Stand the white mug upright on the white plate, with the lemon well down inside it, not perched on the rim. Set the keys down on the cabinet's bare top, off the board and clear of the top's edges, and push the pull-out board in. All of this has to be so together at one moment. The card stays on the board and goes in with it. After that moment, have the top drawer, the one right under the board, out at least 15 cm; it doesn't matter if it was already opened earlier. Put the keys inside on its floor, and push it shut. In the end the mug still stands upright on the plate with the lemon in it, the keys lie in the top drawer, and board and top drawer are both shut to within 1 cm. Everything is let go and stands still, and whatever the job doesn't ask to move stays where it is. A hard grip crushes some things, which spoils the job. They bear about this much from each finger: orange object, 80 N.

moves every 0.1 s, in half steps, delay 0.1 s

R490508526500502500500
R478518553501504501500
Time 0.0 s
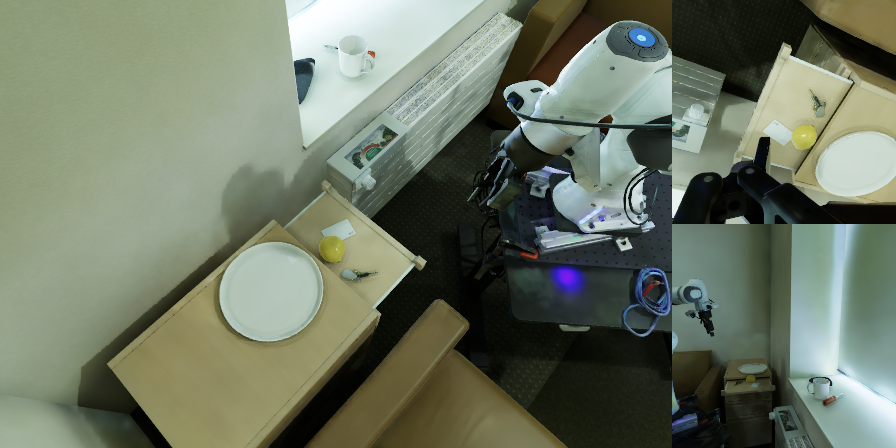C563 R568674356478598498466490406088e696590387

R468524579
R472522572504502501500
R469522578506502500500
R467522581506502500500
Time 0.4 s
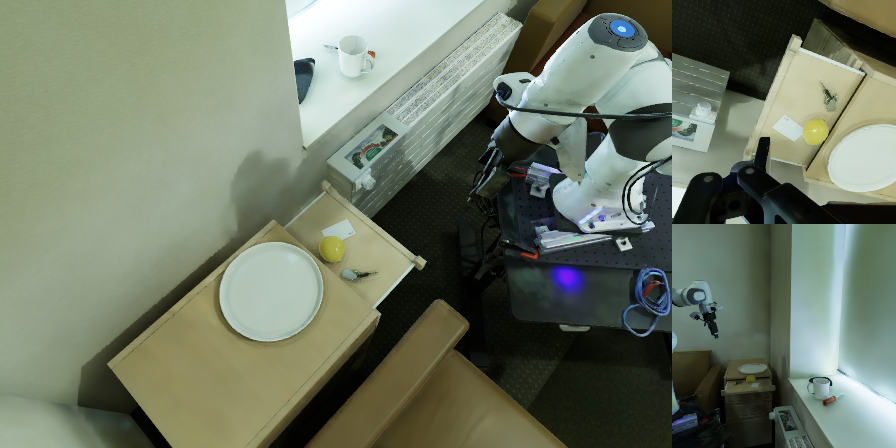C563 R565677365478597498463490408088e695589387

R462524589504504501500
R469520572
R469522575506502500500
R468524579507502501500
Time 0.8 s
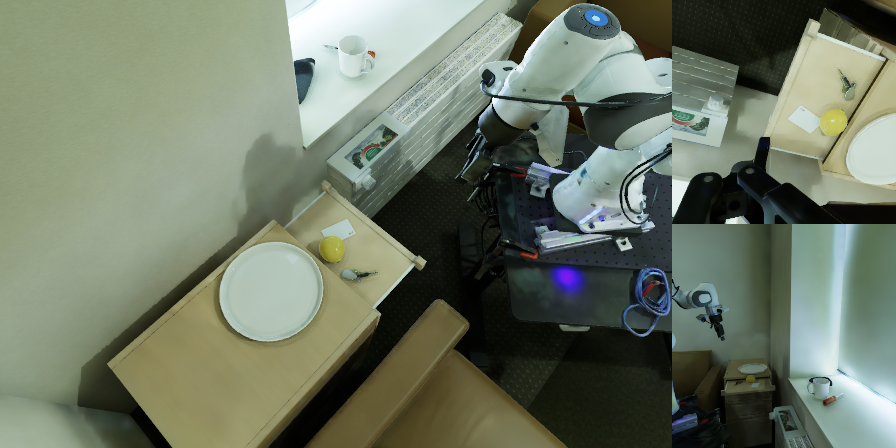C563 R560680376477597499460490409088e691587386

R463526591507502501500
R471522573
R469524578
R467524581506500500500
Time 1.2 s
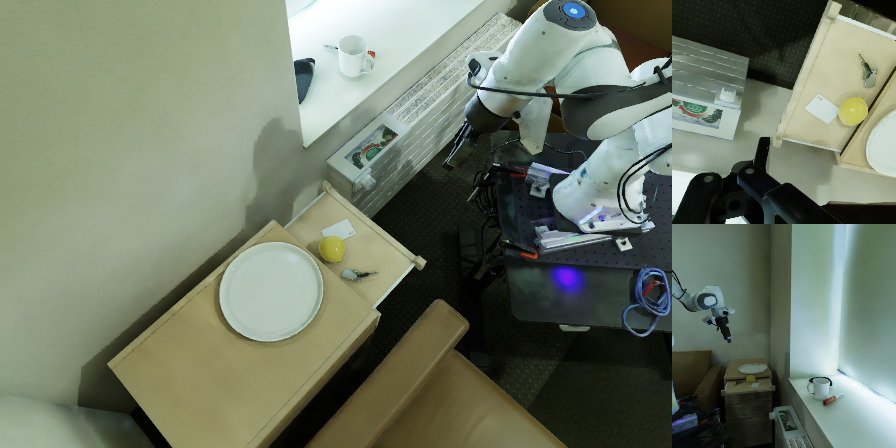C563 R556684386477597502458491410088e686585385

R463526591506502500500
R468520574
R467520575504502498500
R462520580506502500500
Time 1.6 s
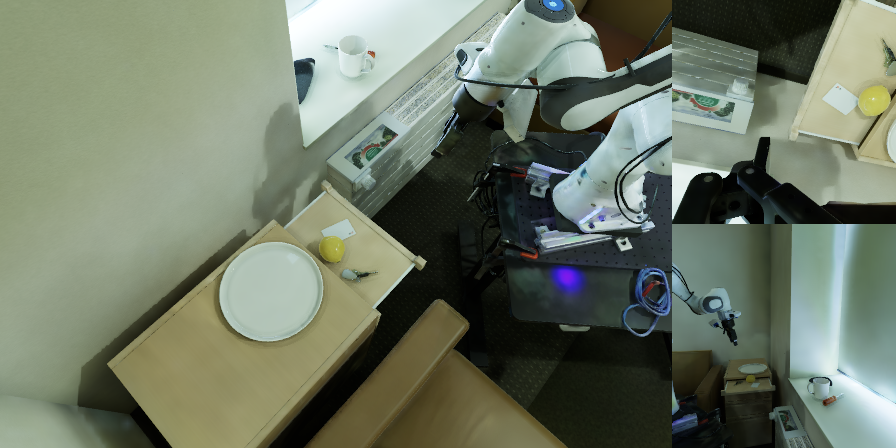C563 R553688397476597503456492411088e679583386

R456520590
R462516574
R462518577504500498500
R458520581506502500500
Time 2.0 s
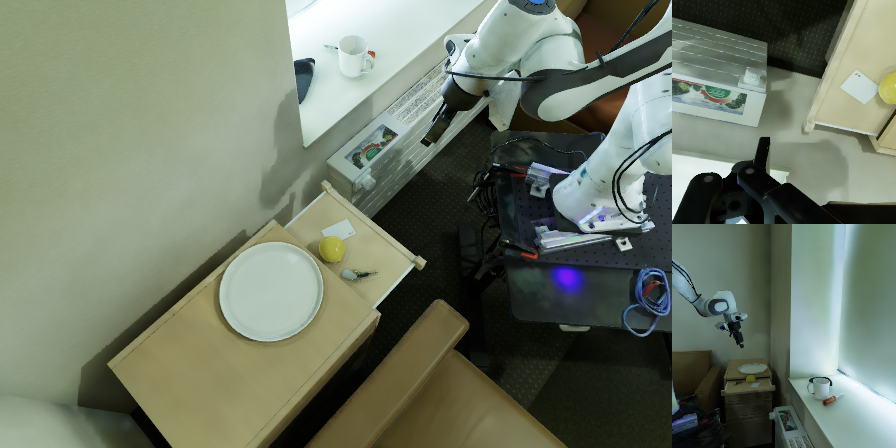C563 R549691407476597505454493412088e672582387

R456522593
R464518575504502498500
R461520578504502498500
R457520583
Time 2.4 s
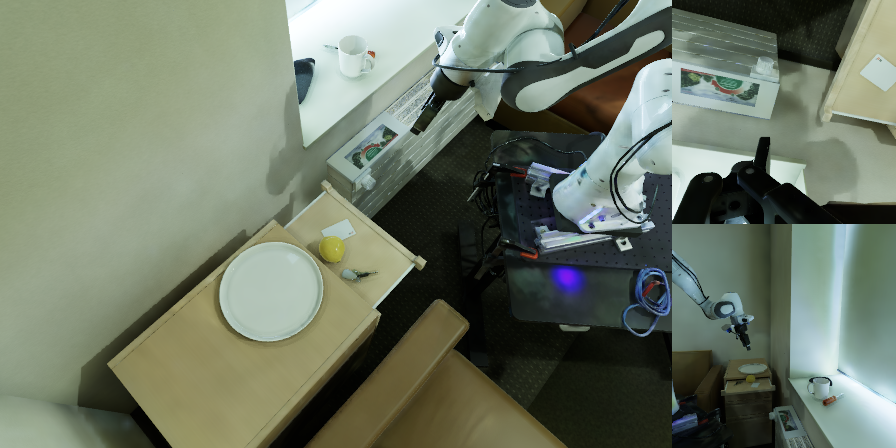C563 R545694417475597507451494413088e665581390

R455522594506502500500
R462518577
R461522581
R460522582506500500500
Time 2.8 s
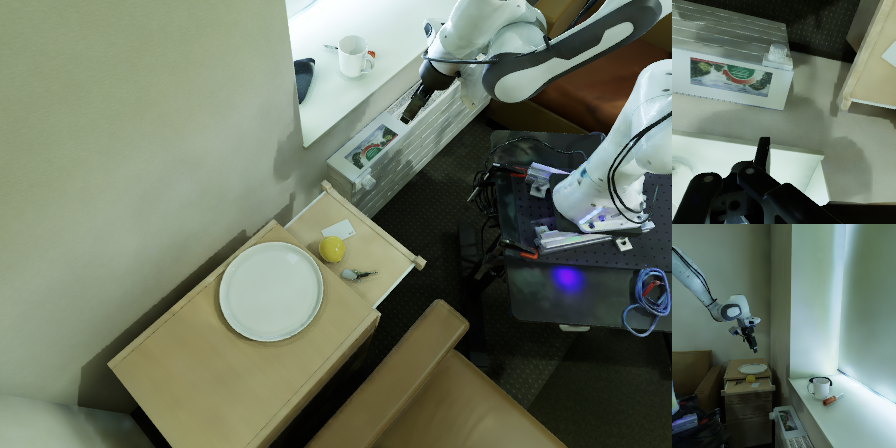C563 R541697428475596508449494414088e657580393

R455524594506502500500
R464520578
R461522581504500498500
R458522584506500500500
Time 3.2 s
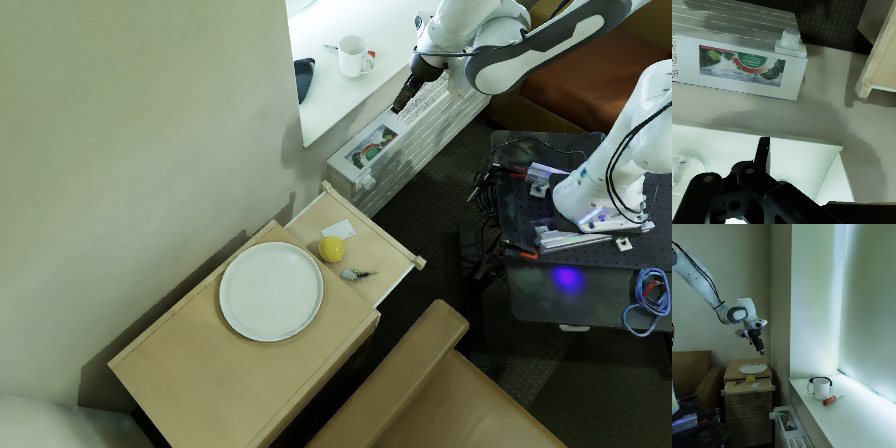C563 R537701438475596510447495415088e649581397

R455524594506502500500
R462520580
R461522584506500500500
R459524587506500500500
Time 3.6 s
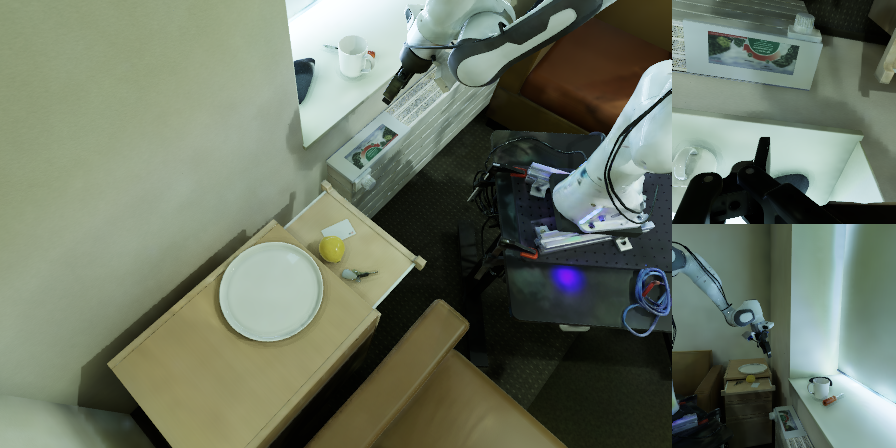C563 R533704449474596512445495417088e641583401

R456526595506502500500
R462520580
R460522582
R459522587504500501500
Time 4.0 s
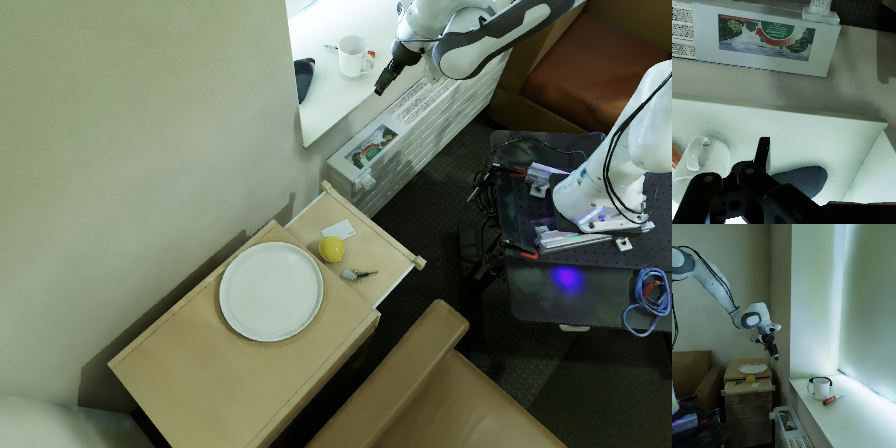C563 R529707459475596514443497418088e634585406

R456524595504502501500
R462520577
R460524580503502500500
R455524581501502501500
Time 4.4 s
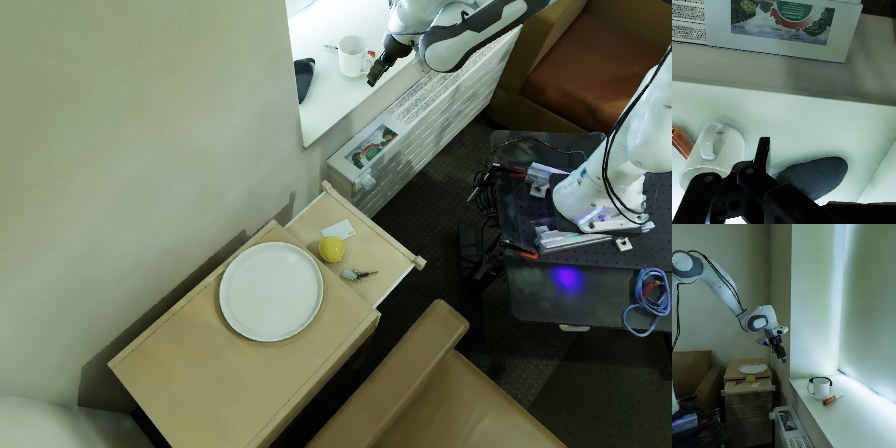C563 R525711470475595516441498419088e627589411

R453526593503504503500
R460520577
R458524581
R456524584501502501500
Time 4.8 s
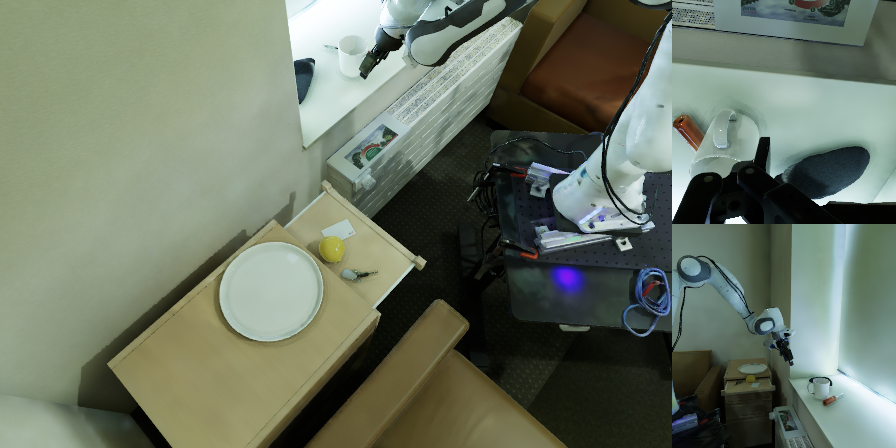C563 R521714480475595518439499421088e621593415

R452526594501502501500
R460520577
R460524580501502501500
R458524581501502501500
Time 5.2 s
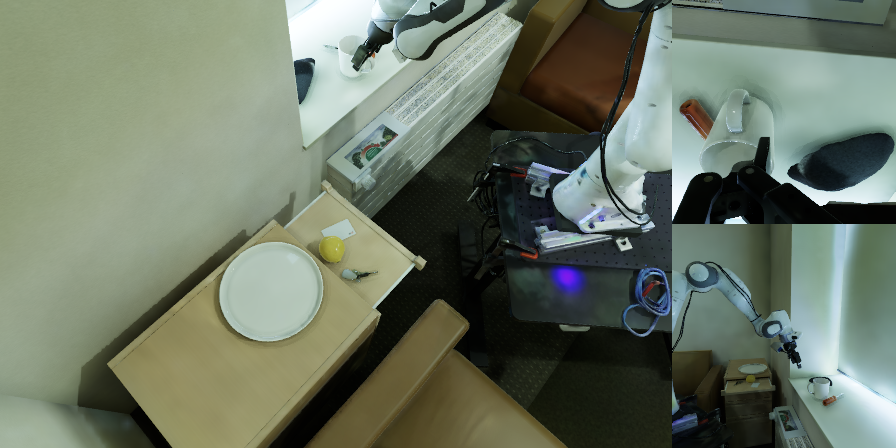C563 R516717491474595520437499422088e615599421

R457524588501504501500
R462520577
R466520569
R469518561
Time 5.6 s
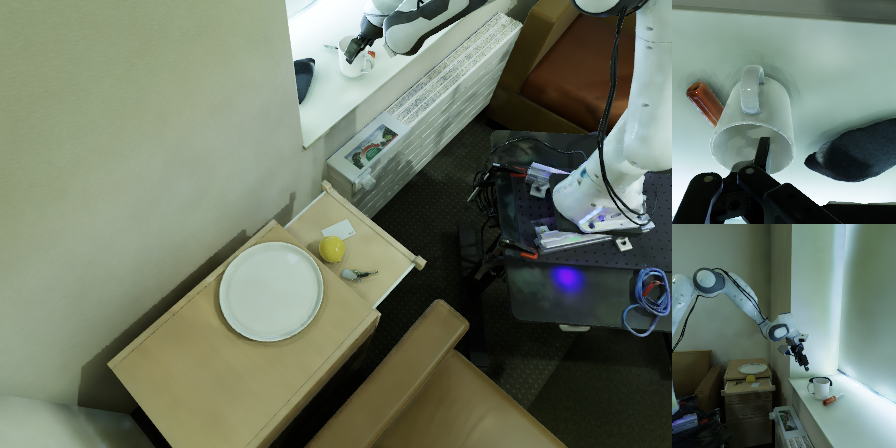C563 R512721501474594522435500424088e611604425

R470514554499500499500
R472512548
R476510541
R479508535499500499500
